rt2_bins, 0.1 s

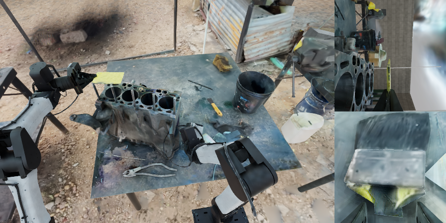R 342 -275 15, 66 -20 -72, -35 -93 -6, 47. L 547 143 312, 23 -97 0, 2 0 100, 2. Camera -90 -86 799, 63 -9 -77, -14 -99 0

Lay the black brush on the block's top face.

0 134 124 128 128 129 128 134 128 128 128 128 128 128 255
